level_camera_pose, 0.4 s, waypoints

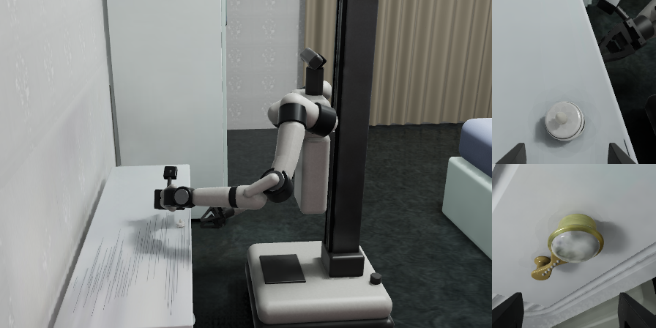R -176 999 2038, -86 24 -45, -7 82 57, 52. L -247 774 1751, 5 45 89, 100 0 -5, 43. Base. Camera 826, 0 34 94, 100 0 0
R456750760414524455493582557052 L438694688505545589600500495043 B500500500

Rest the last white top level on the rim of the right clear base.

R457723753432532434467566567023 L438694688505545589600500495045
